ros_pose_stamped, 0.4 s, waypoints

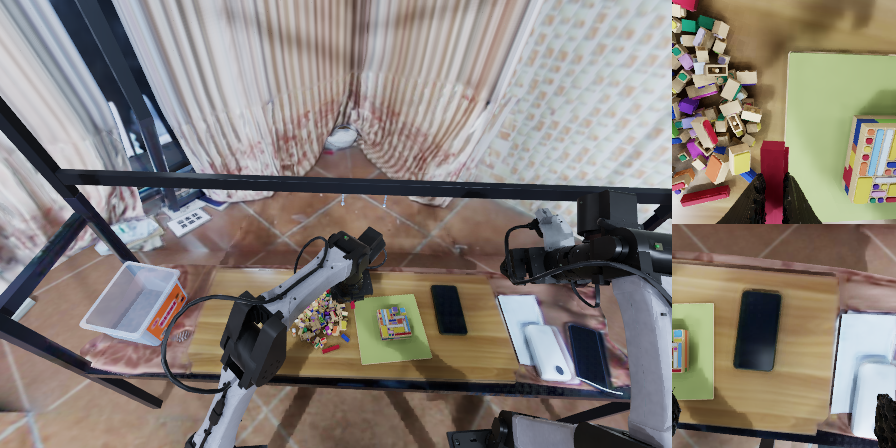R 273 -356 326, 49 0 -87, -1 -100 0, 94. L 338 -8 112, 9 -8 -99, 5 -100 8, 11. Camera -48 63 843, 67 -5 -74, -6 -100 1
right_pose: {position: {x: 0.2734, y: -0.3559, z: 0.3264}, orientation: {x: -0.967, y: 0.004, z: -0.255, w: 0.001}}
right_gripper: {position: 0.0940}
left_pose: {position: {x: 0.3380, y: -0.0080, z: 0.1124}, orientation: {x: 0.998, y: 0.028, z: 0.045, w: 0.041}}
left_gripper: {position: 0.0106}

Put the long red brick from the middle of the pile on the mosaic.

right_pose: {position: {x: 0.2734, y: -0.3559, z: 0.3265}, orientation: {x: -0.967, y: 0.004, z: -0.255, w: 0.001}}
left_pose: {position: {x: 0.2939, y: -0.0788, z: 0.0985}, orientation: {x: 0.991, y: 0.126, z: 0.022, w: 0.039}}
left_gripper: {position: 0.0059}
